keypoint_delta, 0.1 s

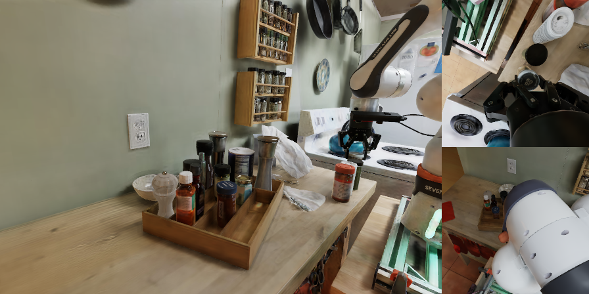R 525 221 816, -1 100 -5, -97 1 25, 56. Camera 327, 1 24 97, 100 -3 0

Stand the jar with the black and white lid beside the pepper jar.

R509517495460500510537499488
